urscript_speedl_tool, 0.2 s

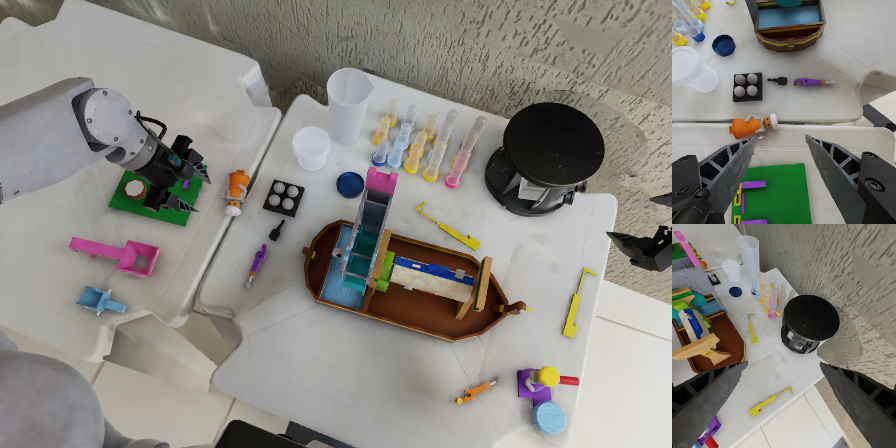R 429 609 268, -24 79 57, 81 -16 57, 82. L -260 786 393, 39 92 -4, -32 10 -94, 57. Camera 897, 0 92 39, 100 0 0

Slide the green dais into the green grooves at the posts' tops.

speedl(in_tool([0.000, 0.000, 0.000, 0.00, 0.00, 0.00]), a=5) # right
rq_move(0) # right
speedl(in_tool([-0.151, -0.001, -0.030, -0.11, -0.44, -0.10]), a=5) # left
rq_move(76) # left
